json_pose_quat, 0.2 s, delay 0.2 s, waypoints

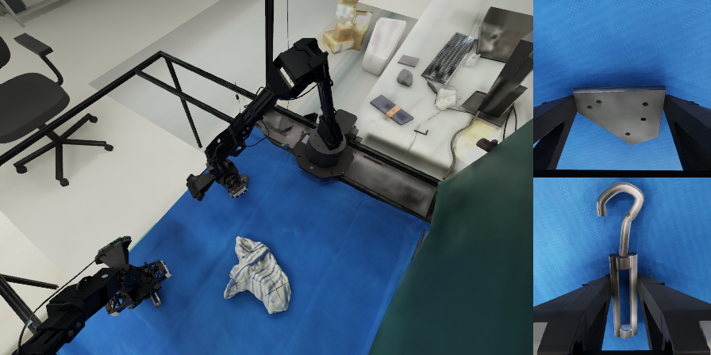R -179 -201 15, 0 -2 -100, 29 96 -2, 16. L -189 200 15, 9 20 -98, -92 39 0, 59. Camera 131 -87 761, -29 42 -86, 83 56 0
{"right": {"position": [-0.179, -0.201, 0.015], "rotation": [0.004, 0.148, 0.989, -0.010], "gripper": 0.016}, "left": {"position": [-0.189, 0.200, 0.015], "rotation": [0.093, -0.548, 0.829, 0.060], "gripper": 0.059}}

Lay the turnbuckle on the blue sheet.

{"right": {"position": [-0.180, -0.198, 0.018], "rotation": [-0.001, 0.148, 0.989, -0.006], "gripper": 0.000}, "left": {"position": [-0.192, 0.198, 0.018], "rotation": [0.089, -0.547, 0.831, 0.057], "gripper": 0.045}}
